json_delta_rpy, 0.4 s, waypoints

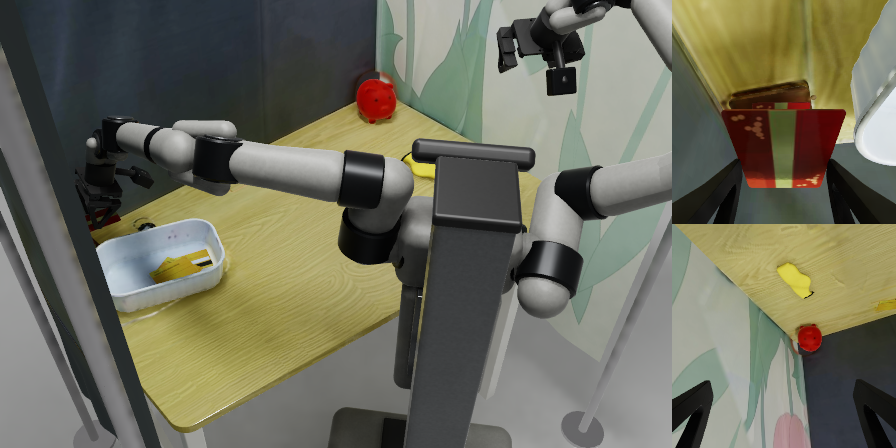R 309 -92 440, 47 17 -87, -34 94 1, 89. L 174 729 97, -23 26 -94, -75 -66 0, 53. Base. Camera -797 80 1031, 73 11 -67, 15 -99 0

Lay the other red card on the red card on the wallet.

{"right": {"position": {"x": 0.0, "y": 0.0, "z": -0.3}, "rotation": {"roll": 0.1, "pitch": 0.1, "yaw": 0.0}}, "left": {"position": {"x": -35.5, "y": 43.2, "z": -15.3}, "rotation": {"roll": 1.0, "pitch": 0.1, "yaw": -1.4}, "grip": 0.44}}
